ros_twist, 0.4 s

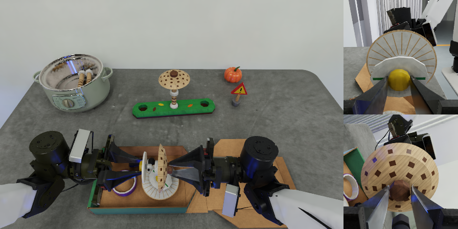R 270 -40 183, 4 100 -4, 37 2 93, 26. L 275 44 182, 0 -100 -3, -100 0 -2, 27. Camera 73 -34 605, 65 0 -76, 0 -100 0

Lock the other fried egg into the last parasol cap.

right_twist: {linear: {x: -0.001, y: 0.001, z: -0.001}, angular: {x: 0.00, y: -0.35, z: 0.01}}
right_gripper: {position: 0.000}
left_twist: {linear: {x: -0.001, y: -0.001, z: 0.001}, angular: {x: 0.00, y: 0.01, z: 0.00}}
left_gripper: {position: 0.000}
